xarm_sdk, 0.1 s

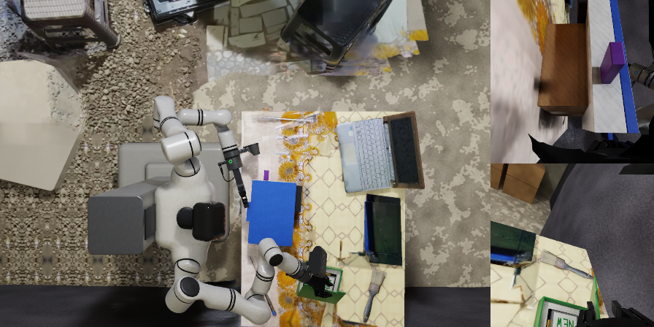R 477 -271 163, 64 -50 -59, -14 -82 55, 31. L 189 16 94, 28 -96 -1, 0 0 100, 6. Camera 201 215 1998, -1 -3 -100, 100 0 -1
right.set_servo_cartesian([476.9, -271.0, 162.5, 136.9, -36.7, 19.4])
right.set_gripper_position(423)
left.set_servo_cartesian([188.6, 15.8, 94.5, 90.3, 0.2, 16.5])
left.set_gripper_position(81)

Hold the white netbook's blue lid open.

right.set_servo_cartesian([472.4, -268.2, 157.1, 139.0, -36.9, 15.1])
right.set_gripper_position(415)
left.set_gripper_position(0)
